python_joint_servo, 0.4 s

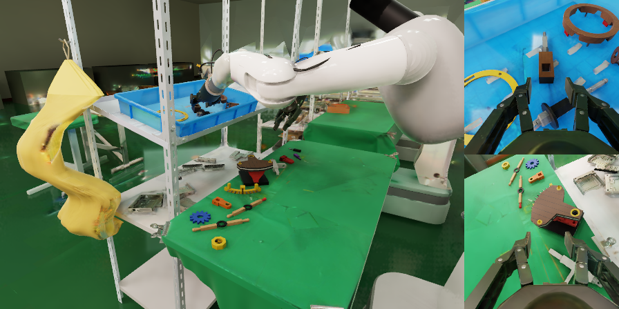R joints 101 -34 -60 54 -57 -86 22, 425 -164 221, 16 74 -65, 91 -37 -20, 53. L joints -109 54 68 -70 95 37 -72, 709 50 334, 71 -56 -43, -65 -76 -8, 52. Camera 2 988 551, 47 -81 -35, -86 -51 0
right.servo_j([1.759, -0.601, -1.052, 0.937, -0.997, -1.507, 0.391])
right.gripper.move(0.053)
left.servo_j([-1.910, 0.943, 1.180, -1.223, 1.661, 0.650, -1.262])
left.gripper.move(0.052)

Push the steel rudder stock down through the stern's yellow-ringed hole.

right.servo_j([1.826, -0.641, -1.112, 0.915, -0.953, -1.531, 0.110])
right.gripper.move(0.051)
